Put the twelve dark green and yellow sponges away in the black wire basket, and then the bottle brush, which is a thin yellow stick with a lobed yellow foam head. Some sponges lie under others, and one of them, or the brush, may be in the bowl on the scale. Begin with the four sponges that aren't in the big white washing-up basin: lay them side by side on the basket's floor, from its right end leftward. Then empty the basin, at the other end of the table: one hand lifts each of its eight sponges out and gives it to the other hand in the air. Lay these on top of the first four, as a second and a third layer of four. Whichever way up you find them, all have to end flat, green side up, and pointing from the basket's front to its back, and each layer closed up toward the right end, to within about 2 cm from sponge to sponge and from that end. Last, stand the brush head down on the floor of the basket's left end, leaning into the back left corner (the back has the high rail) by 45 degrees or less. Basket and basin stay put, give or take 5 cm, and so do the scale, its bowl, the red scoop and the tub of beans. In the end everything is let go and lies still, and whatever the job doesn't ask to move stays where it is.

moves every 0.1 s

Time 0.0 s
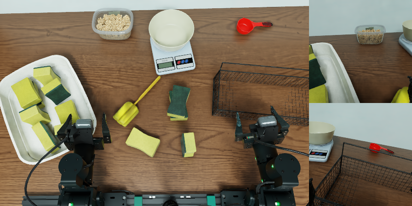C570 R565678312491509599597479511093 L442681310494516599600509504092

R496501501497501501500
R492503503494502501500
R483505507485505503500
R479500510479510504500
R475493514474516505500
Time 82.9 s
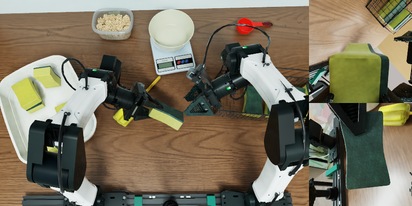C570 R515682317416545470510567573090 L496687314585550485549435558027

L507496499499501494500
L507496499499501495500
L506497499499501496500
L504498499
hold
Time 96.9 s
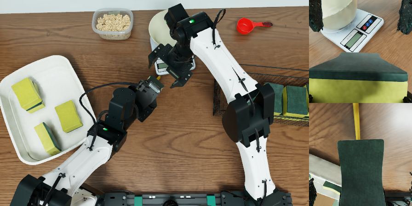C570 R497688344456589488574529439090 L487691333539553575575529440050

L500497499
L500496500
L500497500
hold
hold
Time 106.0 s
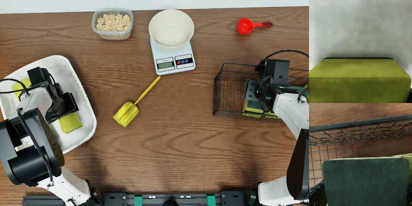C570 R580711342509588547598500482066 L409721325493599514590500544060

L500499501500500500494
L500499501500500500494
L500499501500500500494
R500498501 L500499501501500500494
R500498501 L500499501501500500495
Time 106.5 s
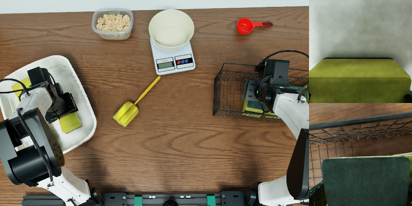C570 R580711342509588547598500482066 L409721325493599514590500544056

R500498502 L500499501500500500507
R500498502
R500498502
R500492502 L500494501
R500486502 L500488501
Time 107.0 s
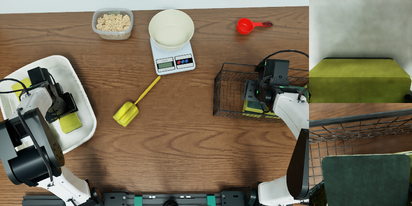C570 R580711341509589545598500482066 L409721325493599513590500544056

R500472503 L499472503
R501459505504501500500 L498456506
R496451506508502503500 L495437510506500502500
R491450506511503507500 L495425512508500503500
R476460498514506518500 L503426512511498501500
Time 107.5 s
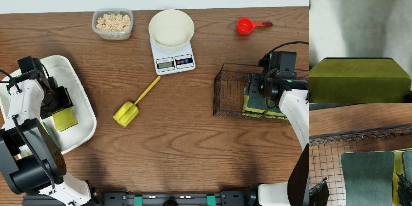C570 R578699341506588547598503481066 L410704324495599509590500544056

R464468492516508528500 L511433511515495498500
R452475484515509538500 L533450509522489490500
R445483478511508544500 L551462508528484483500
R441485477506505548525 L568474504529482472500
R439484476503503549525 L576482500527482464500
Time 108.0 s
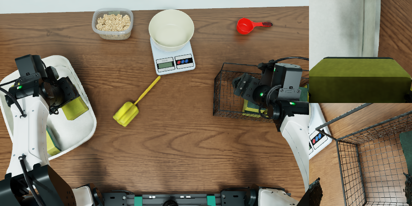C570 R561690336474573563584549478084 L425687329504591542583474549056

R438483475499500550512 L580486498522485457500
R437483472496498551500 L582486496518488452500
R438483470491494550500 L583485495512494448500
R438483468486491549500 L584485493507498446500
R438482467482487547500 L584485491500505445500
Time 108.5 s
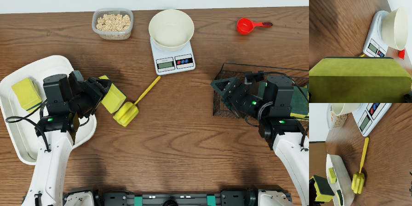C570 R538682329434547558544587480090 L456681332543560568551422537056

R439483465479484545500 L583486488495510446500
R441485464474481540500 L582487487488516448500
R444491463469478536500 L581493485481521451500
R457496468471481527500 L571506483476523459500
R470499472474485520500 L560515482474523467500
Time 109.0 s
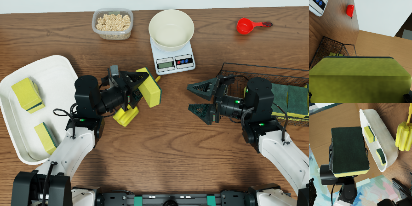C570 R516674320407520531509594468090 L489674334582521553506404528056

R485503479481491512500 L538524483477517478500
R494505485486495506500 L521528485481511487500
R499507490490498503500 L508520488486506493500
R500506492494498501500 L503510490491504496500
R500507493495499501500 L501503492495502497500
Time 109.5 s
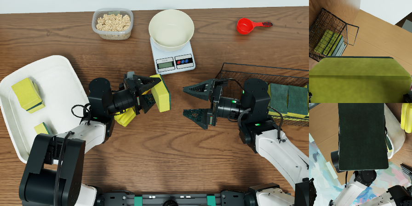C570 R513673317404517525505590458090 L496681332590515540496409542056

R500506493497499501500 L500502493497502498500
R501506495 L500503494497502499500
R500503497 L500504494497502499500
L500503495
L500502497
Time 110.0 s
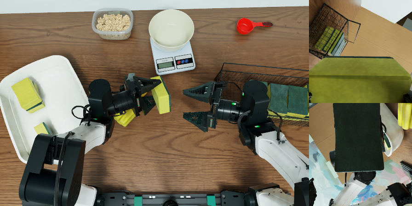C570 R514675315404517523504589455090 L497682330591515538495411545055

hold
hold
hold
R492501503499500500500
R484502506
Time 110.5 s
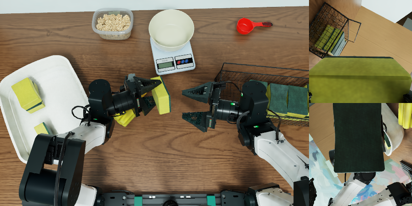C570 R513675315404516522505589455090 L497682330591514538495411545055

R472504511497500501500
R465503518498502501500
R467501520498504500500
R473496522499506500500
R484494519500506500495
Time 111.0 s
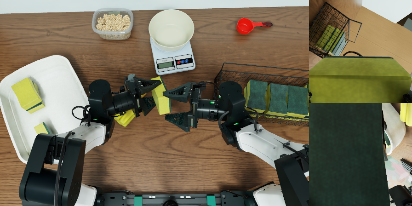C570 R499679316403516517506588452090 L497682330591515538495411545055

R492493517501506500495
R497492514502505500494
R498492513502504500494
R498492512502504500494
R498493512502504500494
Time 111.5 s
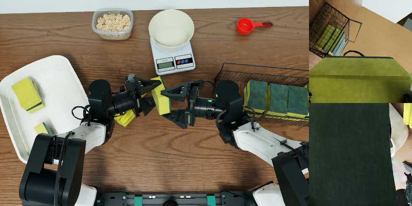C570 R498678317403516519506587452080 L497682330591515538495411545055

R499494509502503500494
R500496506501502500494
R500497503501501500494
R500499501500500500494
R500500500500500500494
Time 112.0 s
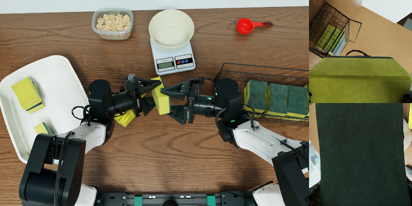C570 R498677320404516522504588453069 L497682330591515538495411545055

R500500500500500500494
R500500499500500500494
R500500499500500500494
R500500500500500500494
R500500500500500500494
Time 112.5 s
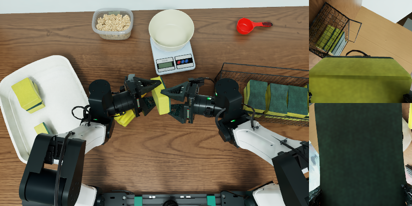C570 R498677320404516522504588453058 L497682330591515538495411545055

R500500500500500500494
R500499500500500500494
R500499500501500500494
R500499500501500500495
R500499500501500500495 L500499500501500500527
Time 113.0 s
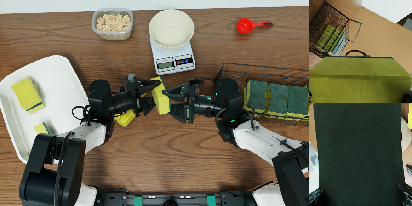C570 R498677320404516522504588453056 L497682330591515538495411546062

R500499500500500500507 L500499500501500500527
L499500500501500500514
L500500500
L500500500
hold
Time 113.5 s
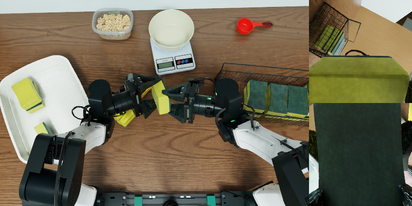C570 R498677320404516522504588453056 L497682330591514538495411545082

L493500497
L486499494
R505500500501499499500 L468498488501496503500
R510500500502499497500 L453499481501493506500
R524501500505499492500 L443501478504487514500
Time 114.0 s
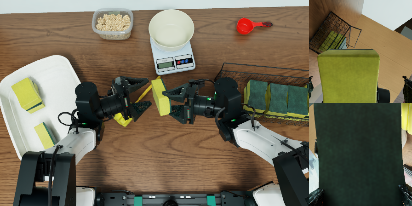C570 R498679320404520521507586450056 L488681328588518543495412547082

R537497501509498488500 L440504480508483520500
R545492501514496486500 L437507482511482529500
R546489501519494486500 L433512487510481535500
R550490501522492484500 L428514490507484542495
R552493502523491482500 L423509495506487547495
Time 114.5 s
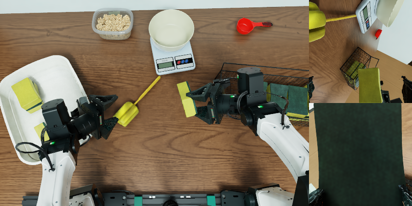C570 R517683319412542521525579444056 L462686317565546561509416554080

R559494505525490479500 L419506497501493550494
R564496507527489476500 L416508494495498551494
R572502509527489472500 L414511491487504549494
R577510510524489469500 L414515487480508546494
R580514508521489467500 L414516484475514541494
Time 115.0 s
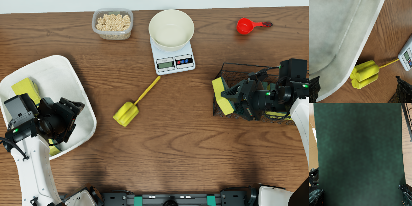C570 R548681321428565526554575462056 L428690312524583550549445568068

R582516507518489465500 L414516481470518537500
R583516505516490465500 L416515480467523530500
R584517502513491465500 L419514478465525524500
R584517500510492465500 L435510481472522518500
R583516499508492466500 L451507483478518513500
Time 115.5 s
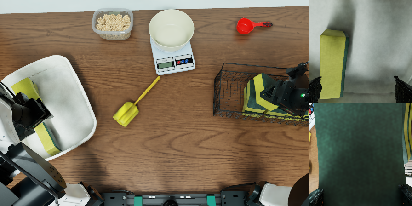C570 R581685324459583538583551478056 L400695307506599510576489564066

R584516499507493466500 L471503486486512508500
R585515500507494466500 L483501491491507505500
R582514498506494468500 L492501492494503503500
R579514497505495469500 L494501494496501502500
R562513497503495476500 L496501494497500501500
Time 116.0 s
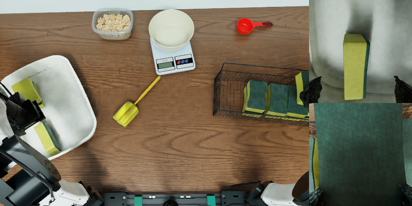C570 R615688326496587550598512485056 L395695305501600502581498558066

R544513494500496483500 L497501495497500500500
R522513494498496491500 L497501496
R511512495498498496500 L497501498
R504511496 L499501498
R503511496
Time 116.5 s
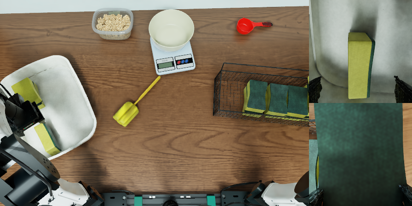C570 R622688326505586550599500489056 L394696304501600500581499558066

R502511496
R502511496
R500511496
R498510496
R498506497
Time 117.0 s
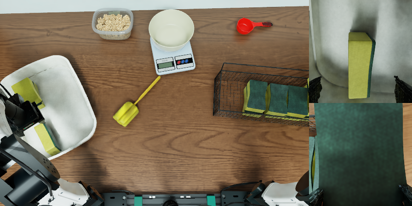C570 R623690325505587550599500489056 L394696304501600500581499558066

R499503499
hold
hold
hold
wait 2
R500510500 L502510500
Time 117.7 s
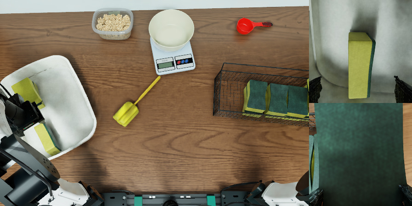C570 R623691325505587549599500488056 L394696304501600500581499558066

R500521500 L503521499500501500500
R501528498 L504537498
R502528497 L506547497499502499500
R504517498499499501517 L506546496498502498500
R504507499500499501517 L507540495497502498500
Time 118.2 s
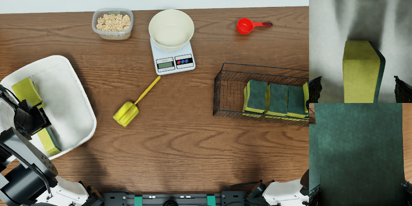C570 R625701324505588548599501488067 L394710304500600500582500558066

R501500501501499500510 L506525498498502499495
R498498502 L505515498498501499495
R497497502 L504508499499501499494
R497497502 L503507499499501500494
R497496502 L504507500499501500494
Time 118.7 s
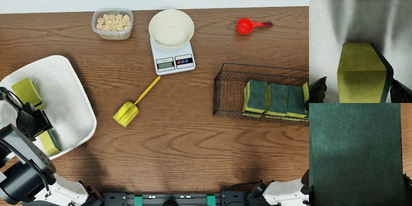C570 R625702324505588548599501488072 L395713303501600500582499558057

R497496502 L504507500499501500494
R497496502 L503505499499501499494
R498496502 L502503500499501500494
R498497502 L502502500500501500494
R498497502 L501501500500501500494
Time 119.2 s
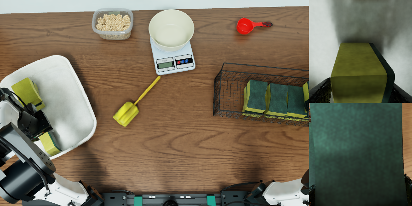C570 R625702324505587549599501488072 L395715303501600499582500557044

R499497501 L500500500500500500494
R500497500 L500499501500500500494
R500497500 L500499501500500500494
R500497500 L500499501500500500494
R500498500 L499499500500500500494
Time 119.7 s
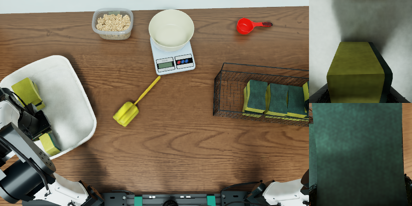C570 R625701324505587549599501488072 L396715303501600499582500557033

L499499500500500500494
L499499500500500500494
L499499500500500500494
L499499501500500500494
L499499501500500500495
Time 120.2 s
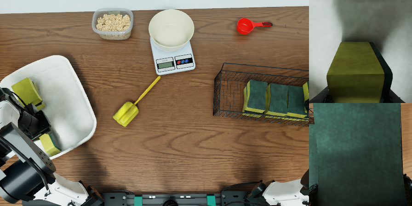C570 R625701324505587549599501488072 L396715303501600499582500557028

L499499501500500500495
L499499501501500501507
L498499502
R500493500 L499493501
R500487500 L499488501
R501473501 L498473502
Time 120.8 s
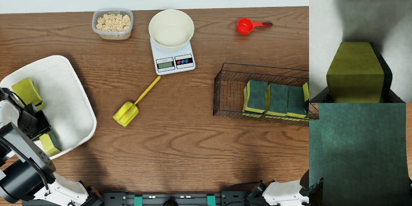C570 R623701323503588547599503488072 L396714302503600497582499557028

R505459504 L497459503
R499453508503497498500 L495443505503500503500
R490456508504493498500 L494432507505500504500
R464470506504485502500 L501433508508499503500
R445480505504478505500 L508439508510498502500
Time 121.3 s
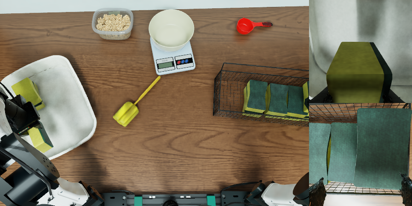C570 R616688322496588547600506497072 L397693302504600496582499557028

R430487503505472507500 L532457510515494496500
R422495499504470509500 L554473514520491490500
R418499497502469510519 L575486514524488484500
R417499497502469511519 L585496513525486479500
R418498496503469511509 L589498513526485476500
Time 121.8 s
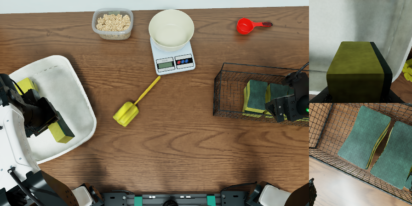C570 R587685321471585543593515533090 L415685306510598518579481559028

R418498494502470512500 L591498512525484474500
R418498493502470512500 L592498510523483472500
R418498493501471512500 L591499507521483470500
R418499492500472512500 L588501504518482469500
R419498493500472512500 L585503501515482468500
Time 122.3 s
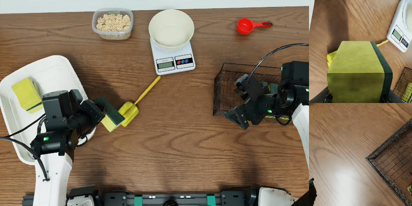C570 R549684317442578525564524573090 L455683315531573561562436545028

R421499493499474512500 L579506499513480469500
R423502494497475512500 L570511500510478471500
R440501496496481510500 L559514502509476474500
R456499499496487508500 L549515506509474477500
R476494506499494506500 L533525507506475483500
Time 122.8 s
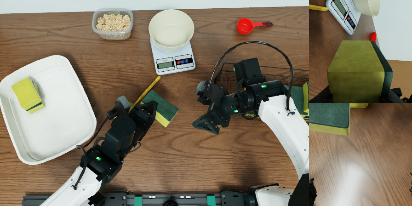C570 R524686312430571503536532588090 L493682317546539580530409527028

R487493508500497504500 L520532508505477488500
R493495509 L502535506502482493500
R494496509 L492534502499487498500
R495496508 L487522500498491499500
R495496508 L491511498499495499500
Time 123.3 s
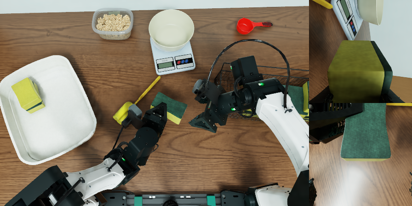C570 R522685313428570502534532589090 L498693320535533588519406528028

R496497506 L493504497500497499500
R497499502 L495504496
L495504496
L496505496
L497503497
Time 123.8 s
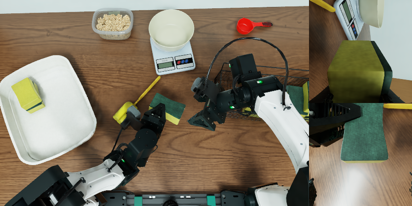C570 R521685314428569502533533588090 L496693320533533588519406528028

L499500499
L499500499
hold
hold
hold
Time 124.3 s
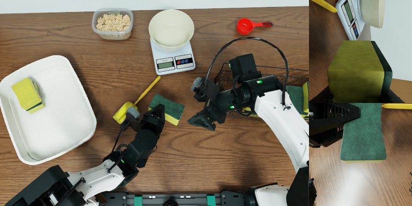C570 R521685314428569502533533588090 L496694319533533588518406529028

hold
R493506502500501500500
R486511503499503501500
R477523500496504500500
R474535495493505499500
R478541491490505497500
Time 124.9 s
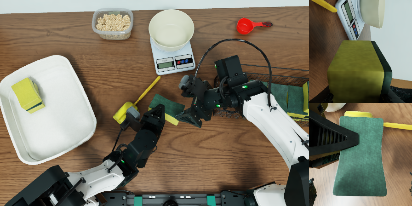C570 R511687318424565506531528591090 L496694319533533588518406529028

R485539491490505496500
R495529492492505495495
R502522492493505495495
R506517494495504495494
R507515494496503496494
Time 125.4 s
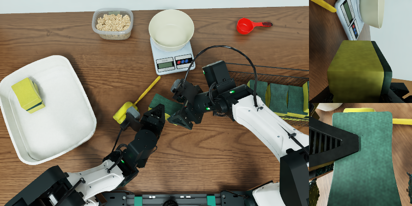C570 R506692317425566505534533588084 L496694319533533588518406528028

R507515494497502496494
R507515494497502496494
R507515493497502496494
R506511495498501497494
R504506498499501498494
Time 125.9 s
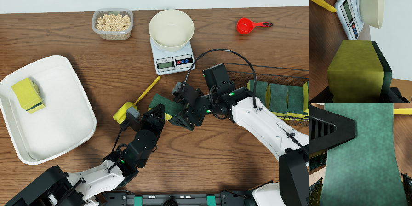C570 R508696316427568504536534587073 L496694319533533588518406528028

R502502500500500499494
R502501500500500499494
R501501499500500500494
R501501499499500500494
R501500499499500500494
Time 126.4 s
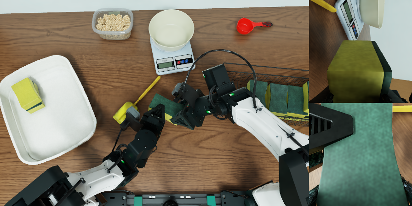C570 R508696316427568504537534587062 L496694319533533588518406528028

R500499500500500500494
R499499500500500500494
R500499500500500500494
R500499500500500500494
R500499500500500500494
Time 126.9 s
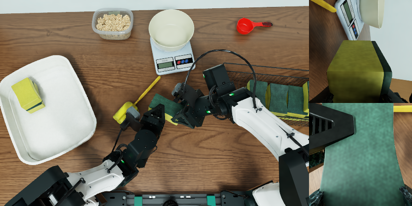C570 R508696315427568504536534587052 L496694319533533588518406528028

R500499500500500500494
R500499501500500500494
R500499501500500500495
R500499501500500500495 L500500500500500500529
R500499501500500500507 L500500501500500500529
